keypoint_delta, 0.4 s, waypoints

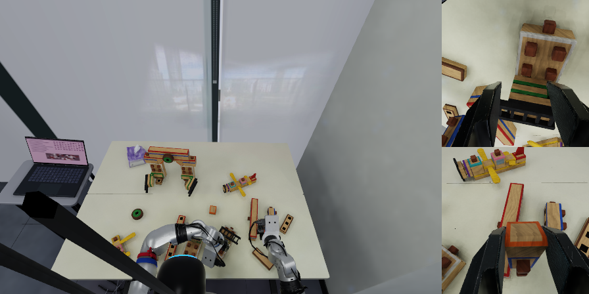R 199 849 369, -3 51 86, 100 1 3, 31. L 27 903 295, 26 96 11, -87 19 46, 42. Camera 1000, 2 73 68, 100 -2 0

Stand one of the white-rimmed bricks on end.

R500500500531500501468500499 L506519500439492549500515498
